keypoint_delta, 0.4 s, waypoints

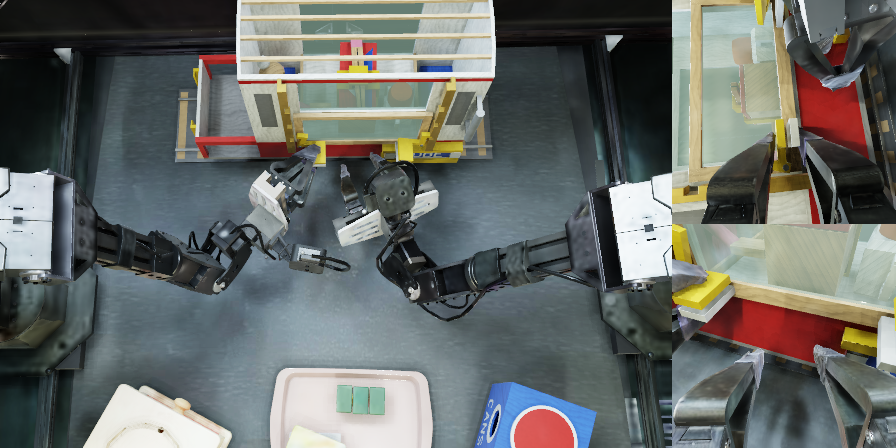R 36 907 336, -38 25 89, 92 0 39, 37. L -30 863 336, 65 6 76, -3 100 -5, 16. Camera 976, 0 96 26, 100 0 0

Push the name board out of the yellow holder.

R496519491496471504504470507 L500501500500485500499518499
